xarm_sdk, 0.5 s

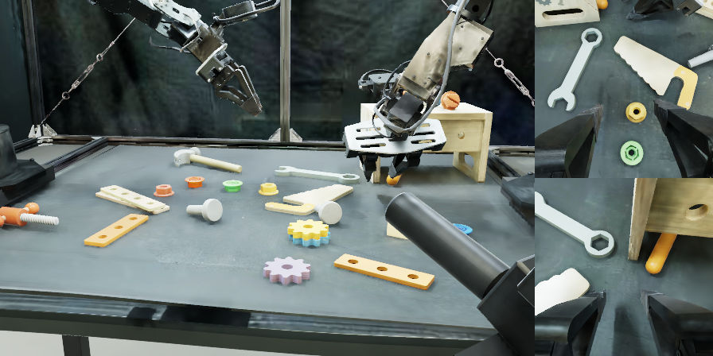R 106 -192 36, 68 14 -72, 24 -97 4, 33. L 105 17 144, 6 -73 -68, -100 -9 0, 42. Camera -755 -118 270, 95 13 -27, 13 -99 0
right.set_servo_cartesian([106.2, -191.7, 36.2, 176.9, -43.7, 16.0])
right.set_gripper_position(445)
left.set_servo_cartesian([105.0, 17.2, 143.5, 179.7, -46.9, -84.7])
left.set_gripper_position(568)

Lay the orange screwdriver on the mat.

right.set_servo_cartesian([121.3, -210.0, 25.0, 177.2, -50.3, 7.8])
right.set_gripper_position(433)
left.set_servo_cartesian([129.3, -33.2, 118.7, 179.8, -46.1, -87.6])
left.set_gripper_position(566)
